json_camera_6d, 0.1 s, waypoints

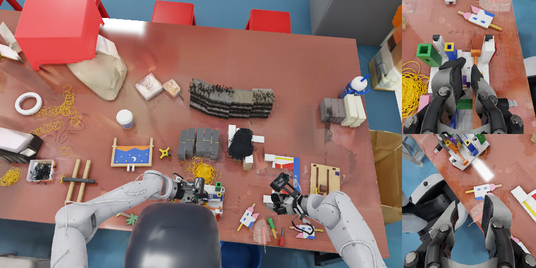R 257 253 1154, -64 9 77, 66 -45 60, 33. L 19 273 1305, 86 31 41, -11 90 -43, 6. Camera 1396, 1 -44 -90
{"right": {"position": [0.257, 0.253, 1.154], "rotation": [-0.401, -0.888, -0.224, 0.659, -0.449, 0.604], "gripper": 0.033}, "left": {"position": [0.019, 0.273, 1.305], "rotation": [0.502, -0.318, -0.804, -0.115, 0.897, -0.426], "gripper": 0.006}}

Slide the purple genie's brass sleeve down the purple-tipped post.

{"right": {"position": [0.281, 0.250, 1.163], "rotation": [-0.395, -0.892, -0.219, 0.668, -0.443, 0.598], "gripper": 0.036}, "left": {"position": [0.017, 0.273, 1.304], "rotation": [0.502, -0.317, -0.805, -0.118, 0.897, -0.427], "gripper": 0.016}}
